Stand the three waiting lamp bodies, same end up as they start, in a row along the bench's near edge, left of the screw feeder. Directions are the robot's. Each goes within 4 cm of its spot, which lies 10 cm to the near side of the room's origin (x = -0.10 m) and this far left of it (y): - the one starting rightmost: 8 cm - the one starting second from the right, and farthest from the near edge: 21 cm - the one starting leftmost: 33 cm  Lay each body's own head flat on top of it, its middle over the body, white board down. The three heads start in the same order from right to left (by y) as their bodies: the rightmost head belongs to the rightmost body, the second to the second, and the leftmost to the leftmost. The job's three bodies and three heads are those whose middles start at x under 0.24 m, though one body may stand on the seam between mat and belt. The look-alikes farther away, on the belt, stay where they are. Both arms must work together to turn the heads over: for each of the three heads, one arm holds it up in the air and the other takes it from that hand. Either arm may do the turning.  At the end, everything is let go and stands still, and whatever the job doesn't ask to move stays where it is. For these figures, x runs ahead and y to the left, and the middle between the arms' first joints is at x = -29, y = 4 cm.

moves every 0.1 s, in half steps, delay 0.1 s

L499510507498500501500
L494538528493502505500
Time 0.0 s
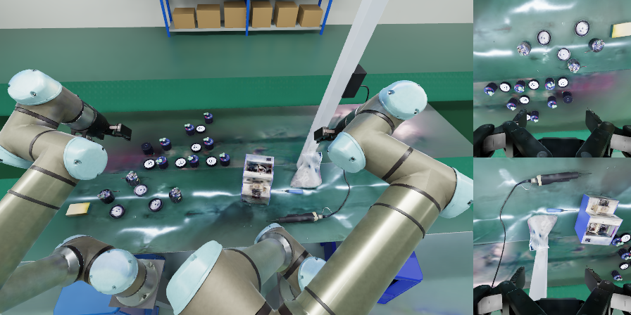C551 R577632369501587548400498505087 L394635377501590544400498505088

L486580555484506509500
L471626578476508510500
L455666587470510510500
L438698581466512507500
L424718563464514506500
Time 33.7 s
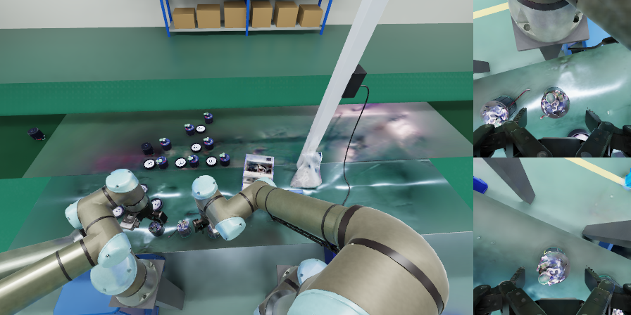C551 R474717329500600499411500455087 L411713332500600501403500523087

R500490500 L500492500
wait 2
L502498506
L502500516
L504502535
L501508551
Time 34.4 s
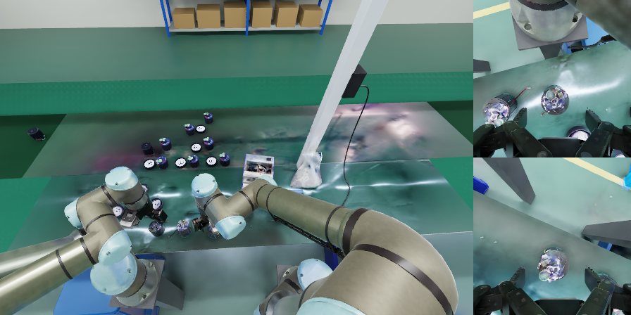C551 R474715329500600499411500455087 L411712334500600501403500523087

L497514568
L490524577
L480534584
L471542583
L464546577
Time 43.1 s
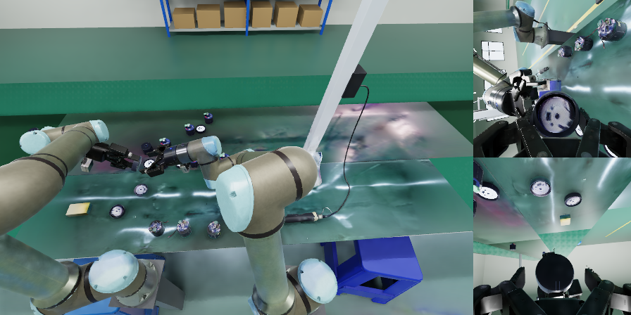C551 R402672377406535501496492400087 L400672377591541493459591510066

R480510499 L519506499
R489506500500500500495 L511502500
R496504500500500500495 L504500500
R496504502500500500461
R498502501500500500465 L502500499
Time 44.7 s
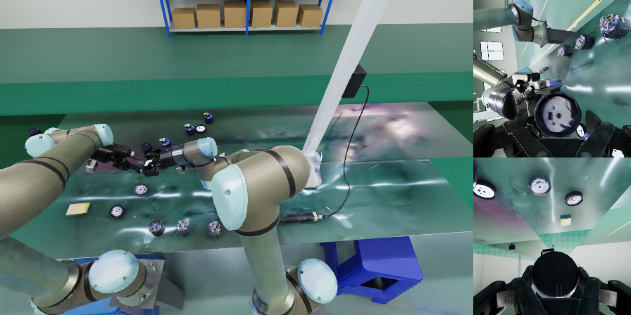C551 R399673377406535501496492400066 L403672377591542493459591511088

R528480499470514490490 L472488501494514528500
R528480499461518488490 L472486501495520541500
R528480499462518487490 L472486501495520541500
R528480499462518487490 L472486501497520540500
R528482499461518488490 L470486501495520541500
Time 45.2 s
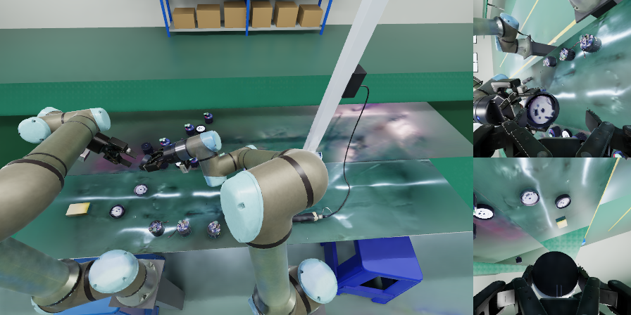C551 R405670377409542502484470406066 L396669377577561482440579514088

R520488501475512493490 L481490501497514525500
R509492501490506497490 L492496501498506512500
R500494500
R500496500
hold
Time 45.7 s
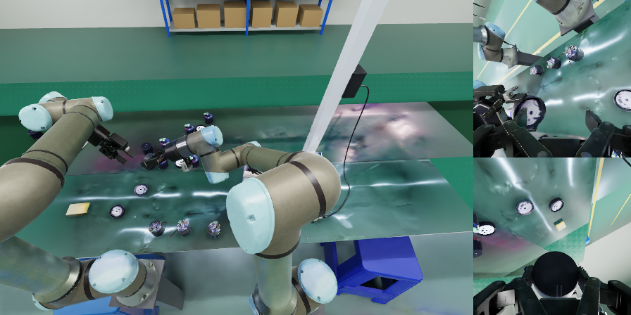C551 R408668377411547502476458412066 L393667378566571475431570518088

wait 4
R504504500496502500490
R518516501485506495490
R537536500467516488490
R558554498451524481490
R575570493436534476490
R592582482426540472490
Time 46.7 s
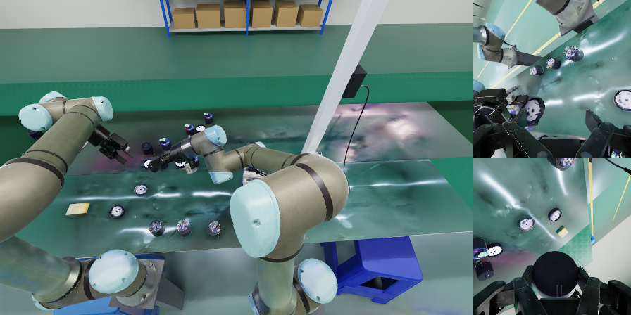C551 R416675377416554500463442427066 L393667378566571475431570518088

R605592466416548469490
R615594449410552465490
R623594431407556462490
R624588413406556460490
R622580397407556458490
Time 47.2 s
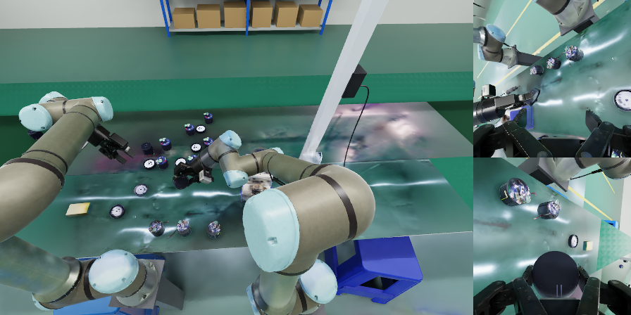C551 R440695366430570487429429495066 L393667378566571475431570518088

R616566386412552458490
R607552381416548458490
R593540383424544462490
R579528390434538466490
R561518406447532470490
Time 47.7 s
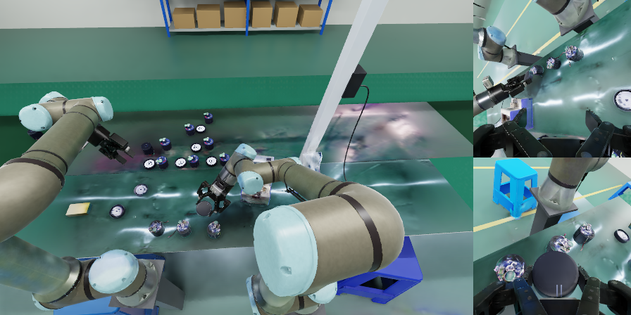C551 R465708341444574462425474560066 L393667378566571475431570518088

R546510427459522478490
R527506455475514486490
R511502480489506494490
R502500495
hold
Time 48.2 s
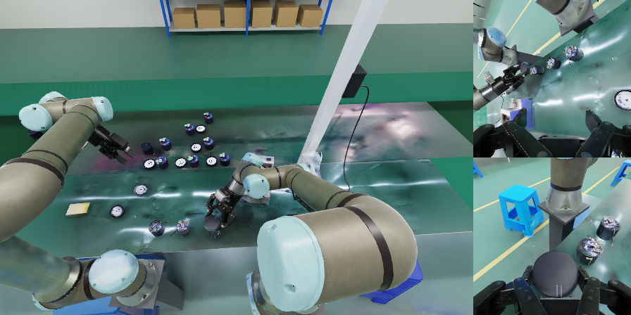C551 R472710328448571452432500574066 L393667378566571475431570518088

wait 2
L499506498
L497528499500502506500
L492558501502504516500
L489588505502506527500
L484608504505506533500
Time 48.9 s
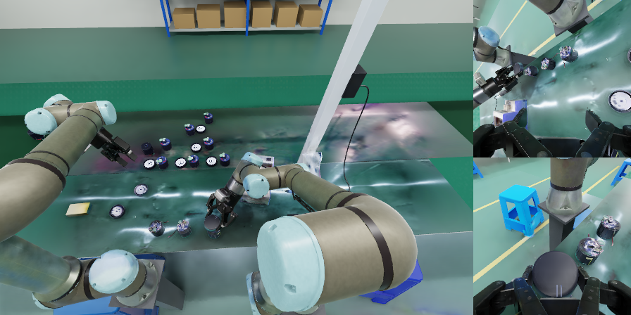C551 R472710328448571452432500574066 L392674378561575475427565519088

L481622508506506536500
L475630508509504539500
L472630511513502542500
L470624512515498543500
L471612514517496543500
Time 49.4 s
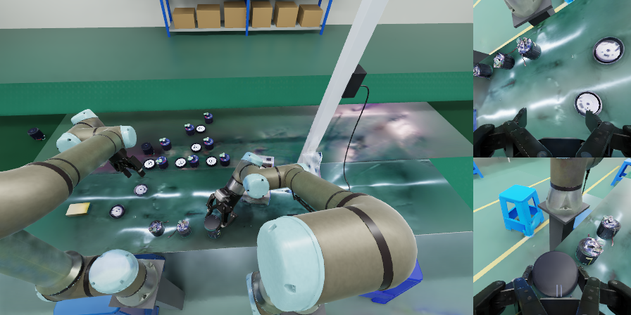C551 R472710328448571452432500574066 L387702379534591479411539525088

L470598512521496541500
L472582511521494537500
L476566510521494530500
L480548508519492525500
L483534505516494517500
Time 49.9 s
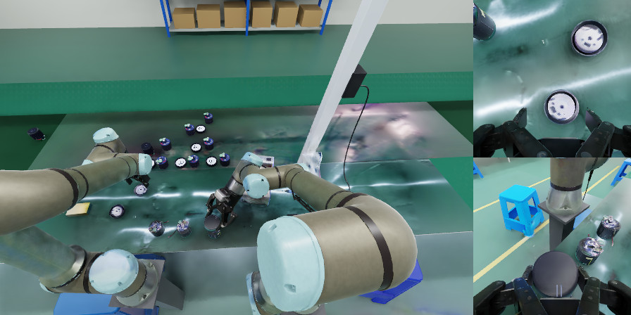C551 R472710328448571452432500574066 L381722382507600495403508525088

L489518505509496511500
L495506504504500505500
hold
hold
hold
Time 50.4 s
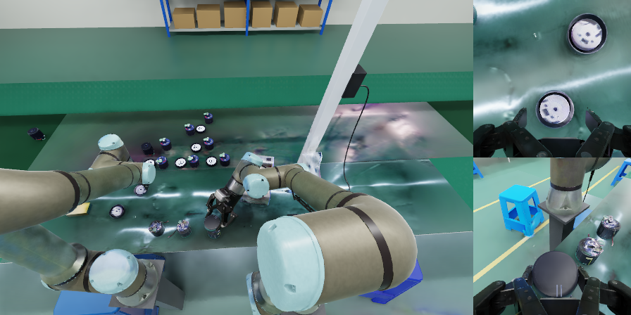C551 R472710328448571452432500574066 L380726382500600500403500523088

hold
R500512500 L500510500
R500522500 L501522502
R500530500 L500532500
R502526499 L501532502
R502520499 L500530500
R501514497 L501530502
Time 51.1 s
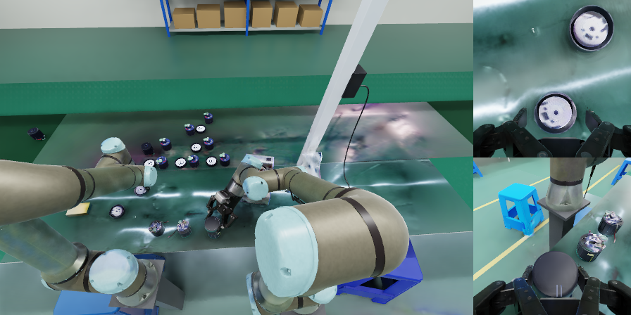C551 R472714328448571452432500574066 L380731383500600500403500523088

R499508498500500500522 L500522500500500500495
R499504498500500500522 L500512500500500500495
R500502500500500500522 L500502500500498500461
R500502500500500500513 L500500500500498500465
R500490500 L500500500500500500467
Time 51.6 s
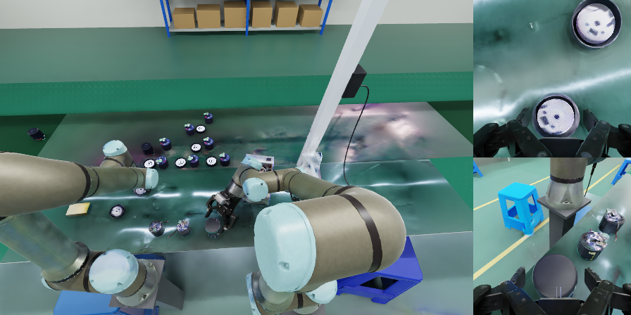C551 R472716328448571452432500574087 L380734383500600500403500523074

R501478497 L500498500500500500481
R500466500 L500498500500500500481
R501466502 L500498500500500500481
R499478503
R501478502 L499488503
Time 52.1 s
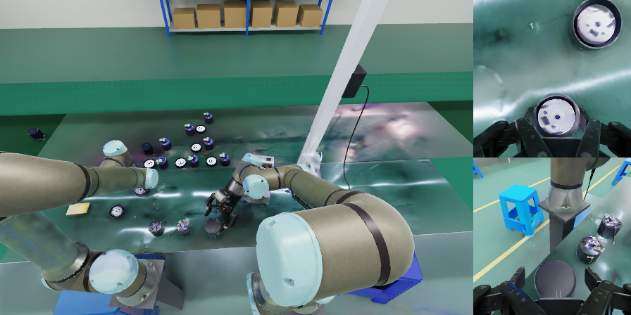C551 R473711328448571452432500574087 L380734383500600500403500523067

R501474502 L499478503
R501466502 L500470500492502486490
R501466502 L501472497484504472490
R501466502 L504470498480506461490
R501466502 L504472498480506461490
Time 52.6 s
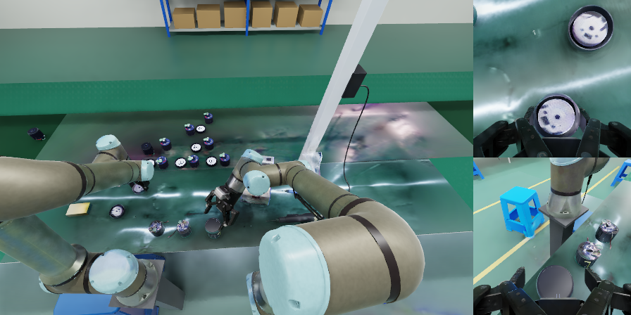C551 R473705328448571452432500574087 L380729383510599494404512524067

R499466503 L504472498478506461490
R499466503 L501472497478506461490
R499478503 L501482497486504476490
R500490500 L499492498495502489490
hold
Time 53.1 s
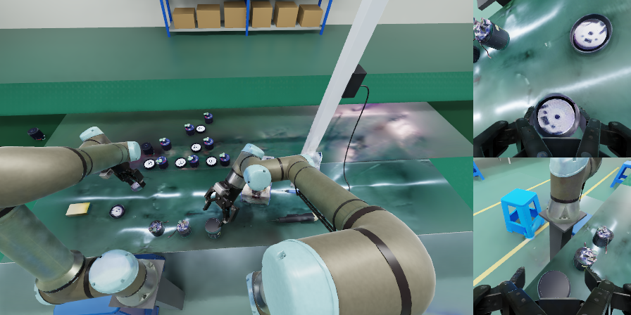C551 R473699328448571452432500574087 L380723382535591480411539525067

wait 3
L505494496498500496490
L515478490497500486490
L530450479493500473490
L545420473492496458490
L553392472492494449490
L557370477495488444490
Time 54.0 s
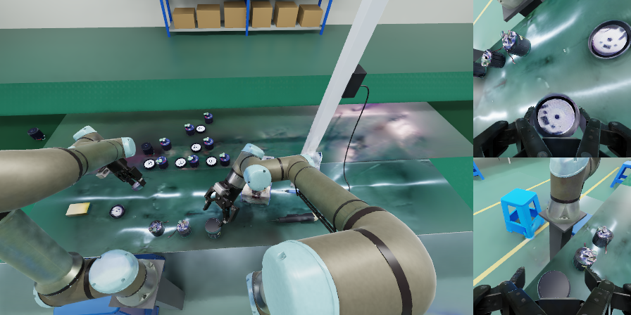C551 R473698328448571452432500574087 L386714378552582476420556522067

L553354487498484442490
L546348496501480444490
L535352505502478447490
L523368510504476455490
L514396514504478466490
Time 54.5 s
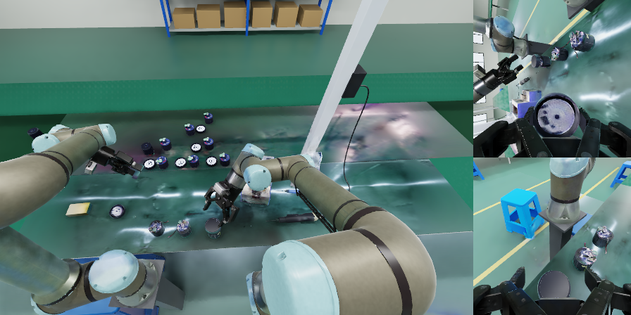C551 R473698328448571452432500574087 L397682376584552485449585512067

L506434510505486481490
L502470506503494492490
L499492503
hold
hold
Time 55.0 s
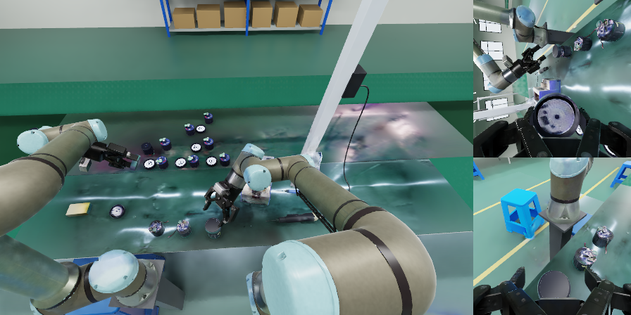C551 R473698328448571452432500574087 L398670377591542493459591511067

hold
R497500503501498502500
R492502516509496505500
R481502534518490512500
R470504553528484517500
R459502569537478522500
R450500583547474524500
R440496591553470528500
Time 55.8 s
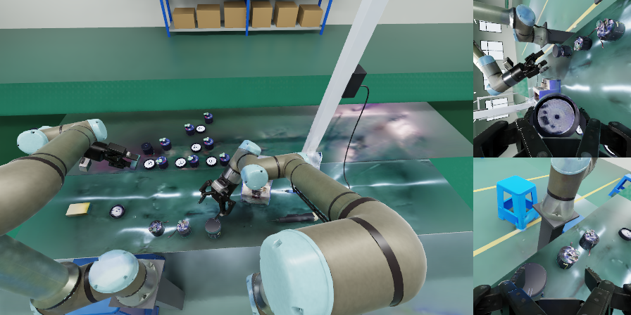C551 R467699338445573460426478564087 L398670378591542493459591511067

R431492597560466532500
R422486601566462534500
R416478601570458534500
R408470598574456535500
R405464590579454535500
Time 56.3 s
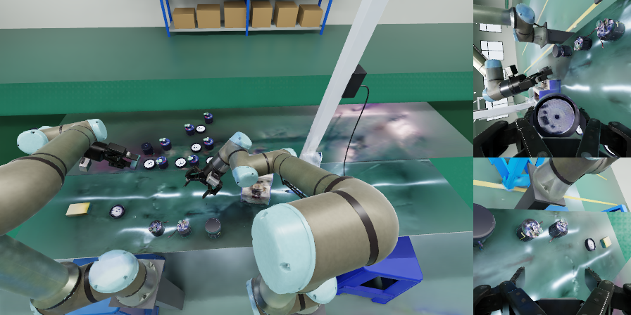C551 R450696360434573480425437519087 L398670378591542493459591511067

R401458581581452534500
R401454570582452532500
R402452557582454532500
R407452542581456530500
R412452529580456528500
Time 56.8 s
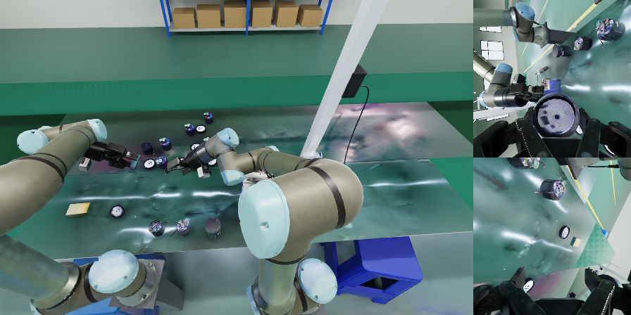C551 R428686377420560497449430450087 L398670378591542493459591511067

R419452518578460527500
R425456507573462525500
R435460498565468523500
R443466493560472519500
R453474491552476518500
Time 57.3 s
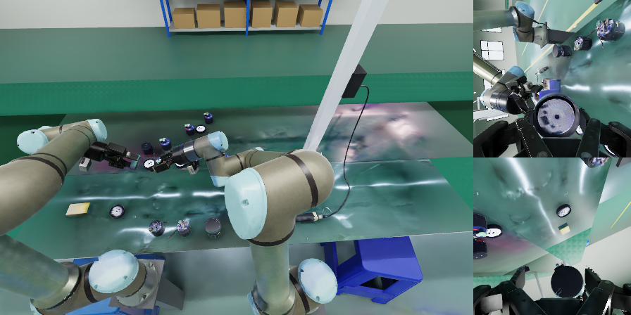C551 R411675379410543502482466408087 L398670378591542493459591511067

R463480489542480513500
R475486491530486510500
R484492493517492506500
R493498499508496503500
R496500500
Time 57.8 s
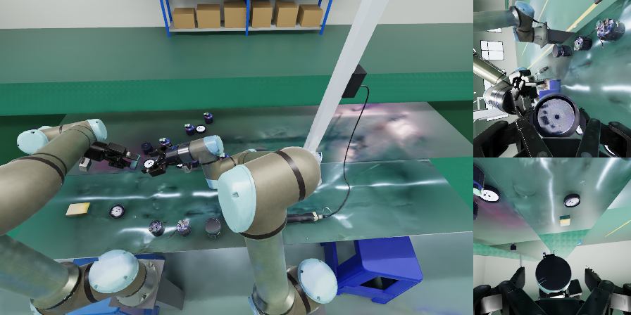C551 R405671377406535501496491400087 L398670378591542493459591511067

hold
hold
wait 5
R491504504 L510504498
R481508506 L521508498
R472512505 L531512496
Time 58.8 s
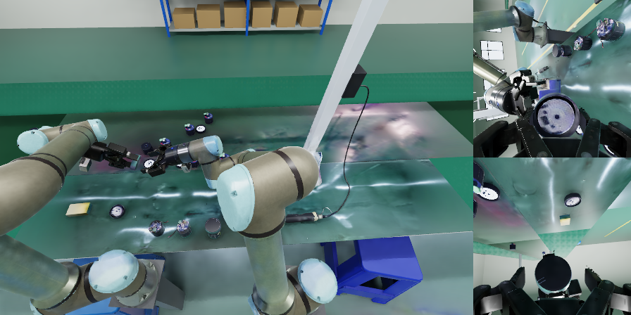C551 R403671378406535501496492400087 L399671378591542493459591510067

R472512501 L529512497
R480508499 L518508497
R489504500500500500495 L510504498
R496502502500500500495 L504500498
R498500501500500500461
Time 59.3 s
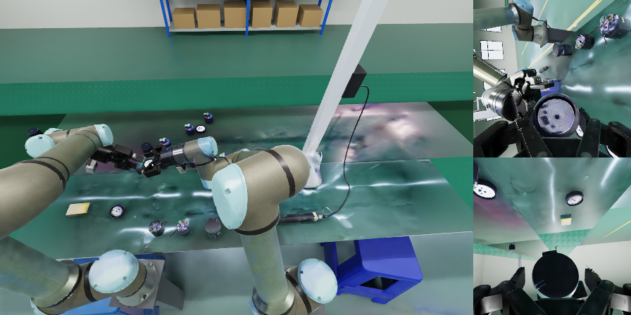C551 R399673378406535501496492400085 L403673377591542493459591510067

R500500500500500500465
R500500500500500500466
R500500500500500500482
R503500501500500500482
R503498501500500500482
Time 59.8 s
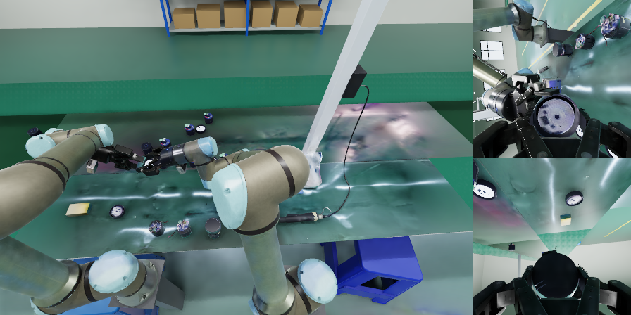C551 R399673378406534500496492400066 L403673377591542493459591510067

L499500498500500500521
L499500498500500500521
L499500498500500500521
L500500500500500500512
R511494500 L492494501
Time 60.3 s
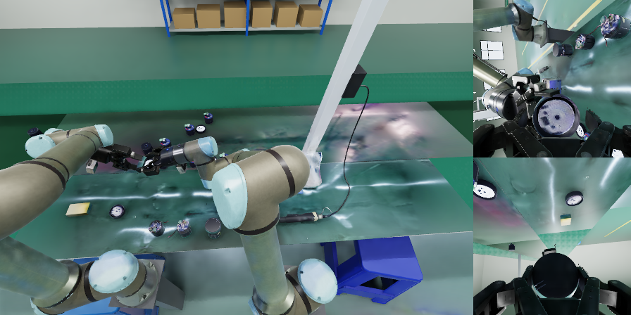C551 R399673378406534500496492400066 L403673377591542493459591510088

R519488499 L482490503
R527484498485506495490 L473486502500506515500
R527482498470510490490 L471486503499514530500
R528482499460514486490 L470484501499518541500
R528482499460512486490 L471484503502518542500
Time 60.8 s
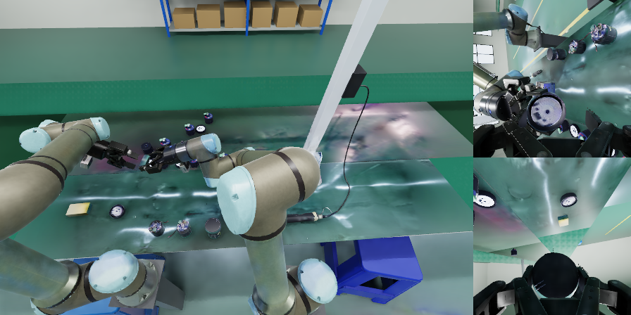C551 R404671378408538500492481402066 L399670377585552489450585512088

R528484499460514486490 L471486503502516542500
R526484500460514486490 L473486502502516542500
R515488500475508493490 L482490503502510525500
R507492501490504497490 L492494501500506511500
hold
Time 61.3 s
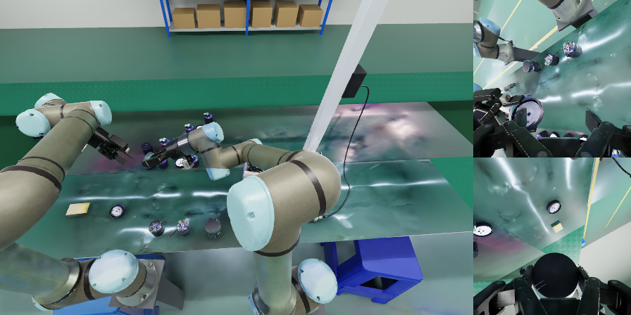C551 R409668377411546497481457412066 L393668377565573481430568520088

hold
hold
hold
R499504498495500498490
R502516495485504495490
R504530490470510490490
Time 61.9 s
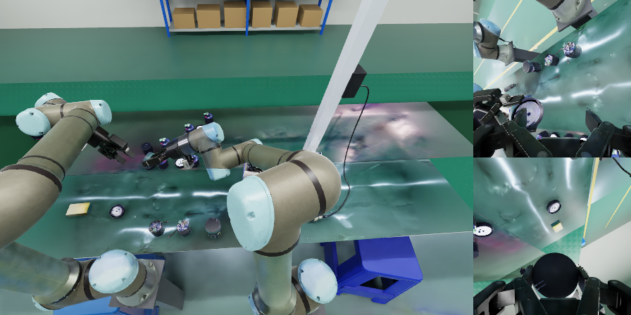C551 R409668377412547496480455413066 L393667378565573480430568520088

R510548483455516484490
R515564472441522477490
R522574463432526469490
R528582452426532465490
R536586440419534460490
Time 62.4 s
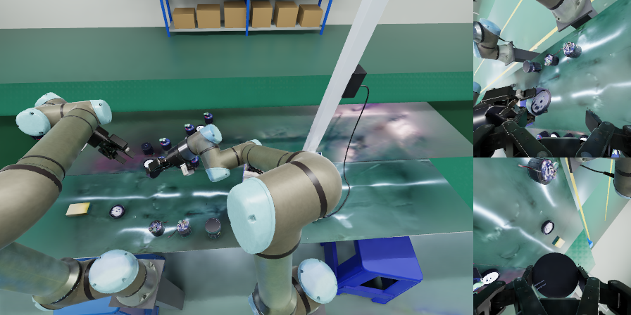C551 R412681372419557488459430442066 L393667378565573480430568520088

R542588429417538456490
R549582420415540450490
R555576413418540447490
R559568407421540444490
R560560404428538445490
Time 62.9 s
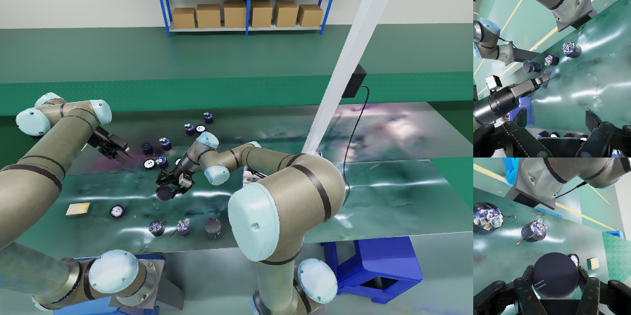C551 R423700355437570467424436508066 L393667378565573480430568520088

R560548404434536445490
R559536411442530448490
R554524420450526451490
R546516434460520460490
R535510449470516469490
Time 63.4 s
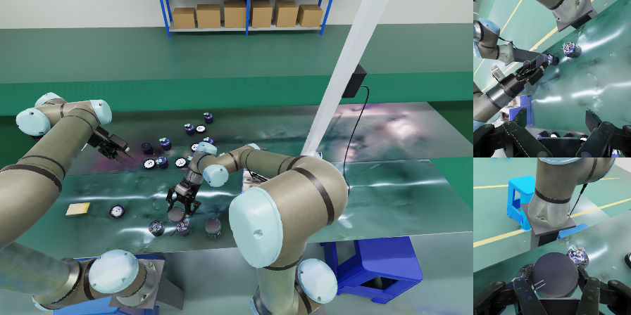C551 R436709335456572446414485549066 L393667378565573480430568520088

R521506468484508481490
R509502485493504492490
R502500495
hold
hold
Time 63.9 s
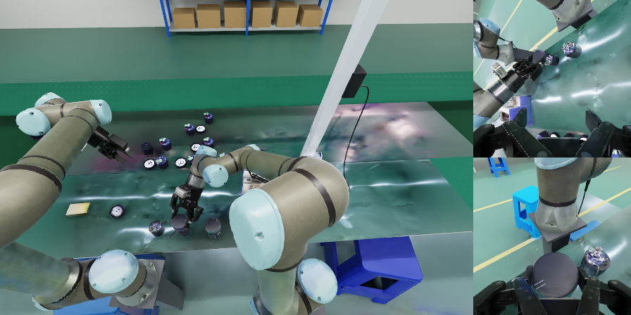C551 R440710329461570441416499555066 L393667378565573480430568520088

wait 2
L497508499501500502500
L491532493503500507500
L478564483504502516500
L463594474506502526500
L452616466507504534500
L441632461509502539500
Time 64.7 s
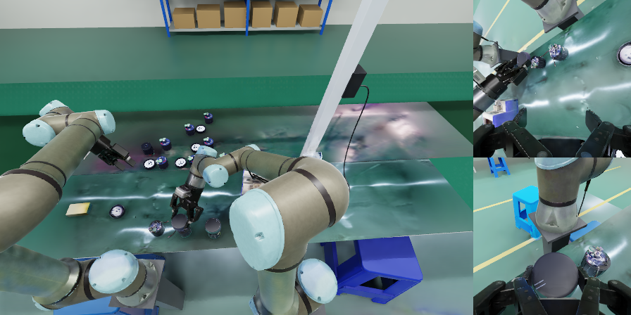C551 R440710329461570441416499555066 L389680375556580482423559523088

L434638455510502541500
L427636452512498545500
L425626448512496545500
L423612449514494544500
L428596449515494542500
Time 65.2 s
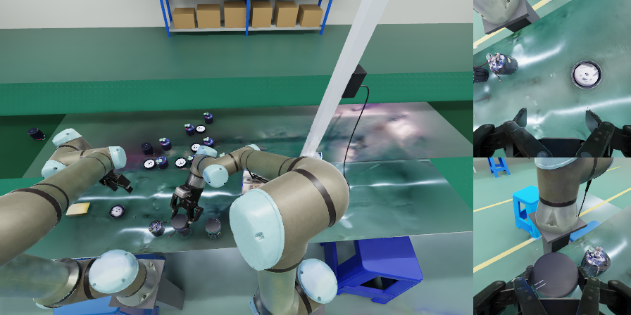C551 R440710329461570441416499555066 L373710364526596489408528527088

L435578451515494537500
L445560455513492532500
L458540465509494522500
L472524479506496515500
L487510490502498506500
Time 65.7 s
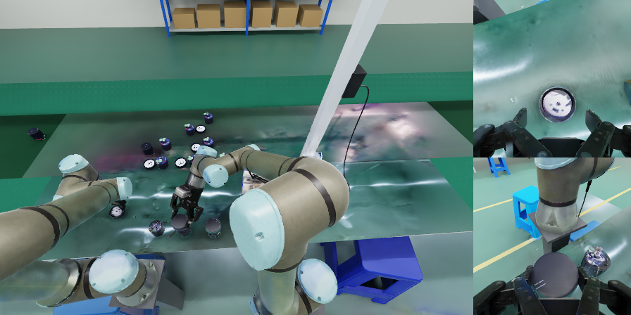C551 R440710329461570441416499555066 L360725355502600500403502524088

L497502497
hold
hold
hold
R500512500 L500512500
R500522500 L500522500
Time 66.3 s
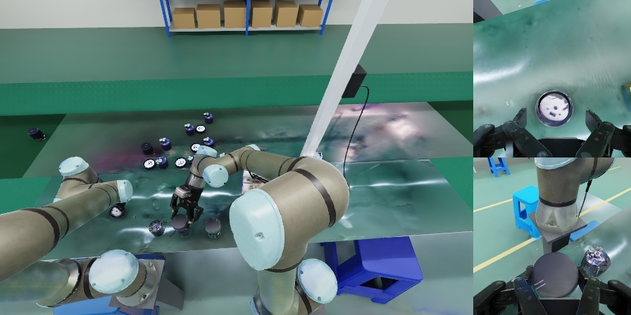C551 R440710329461570441416499555066 L359725354500600500403500523088

R500530500 L499532498
R500528500 L499532498
R500522500 L499534498
R500516500 L501534497
R500510500499500498522 L501522497500500500495
